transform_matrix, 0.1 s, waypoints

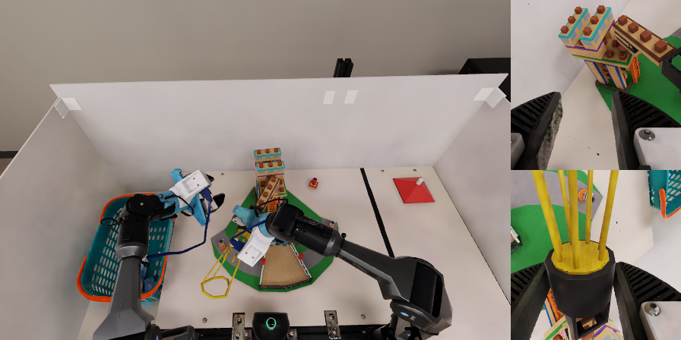R 266 93 212, 40 35 -85, 35 79 50, 54. L 355 190 280, 62 -57 -54, -78 -52 -34, 43. Camera -80 70 905, 63 0 -78, -2 -100 -1
right matrix: -0.847 0.353 0.396 0.266 0.496 0.793 0.353 0.093 -0.190 0.496 -0.847 0.212; gripper: 0.054
left matrix: 0.085 -0.782 0.617 0.355 -0.635 -0.520 -0.571 0.190 0.768 -0.343 -0.541 0.280; gripper: 0.043

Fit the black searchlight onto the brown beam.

right matrix: -0.849 0.351 0.396 0.271 0.493 0.795 0.354 0.090 -0.191 0.495 -0.847 0.212; gripper: 0.013
left matrix: 0.101 -0.780 0.618 0.354 -0.635 -0.529 -0.563 0.189 0.766 -0.335 -0.549 0.280; gripper: 0.044
